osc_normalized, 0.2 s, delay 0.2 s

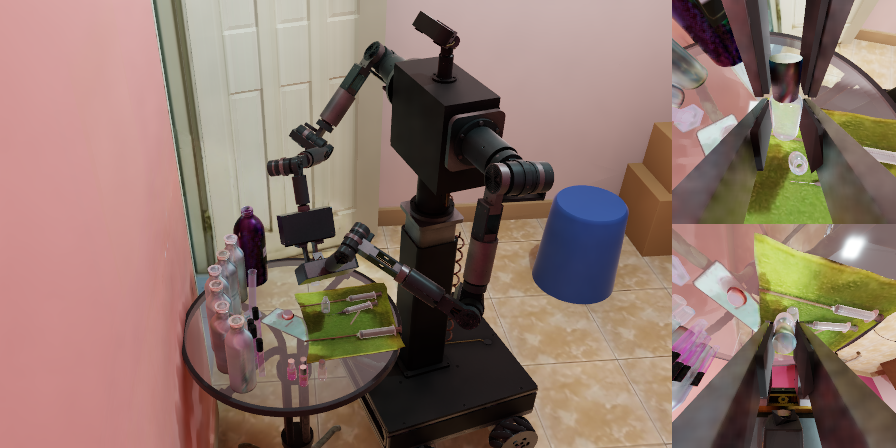R 415 90 128, 1 46 -89, -100 -7 -5, 16. L 415 113 100, 7 -66 -75, -100 -7 -4, 22. Camera 864 1539 1303, -28 -78 -56, -94 34 0

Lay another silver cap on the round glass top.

[0.000, 0.000, -0.004, 0.001, -0.079, 0.158, 0.76, 0.000, 0.000, 0.000, 0.000, 0.000, 0.000, 0.74]
